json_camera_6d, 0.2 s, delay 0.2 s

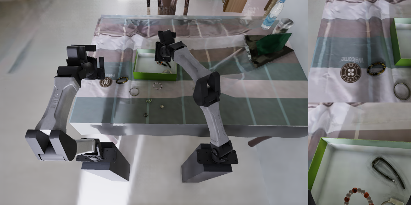R 32 -254 1000, -24 -23 94, 97 1 25, 38. L -284 -135 824, 3 -33 95, 100 2 -2, 74. Camera 886, 0 -49 -87
{"right": {"position": [0.032, -0.254, 1.000], "rotation": [0.068, -0.972, -0.223, 0.969, 0.012, 0.245], "gripper": 0.038}, "left": {"position": [-0.284, -0.135, 0.824], "rotation": [0.016, -0.945, -0.326, 0.999, 0.024, -0.022], "gripper": 0.074}}

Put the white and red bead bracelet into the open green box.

{"right": {"position": [0.025, -0.246, 1.091], "rotation": [0.100, -0.969, -0.224, 0.972, 0.047, 0.230], "gripper": 0.000}, "left": {"position": [-0.284, -0.135, 0.825], "rotation": [0.015, -0.946, -0.324, 0.999, 0.024, -0.023], "gripper": 0.074}}
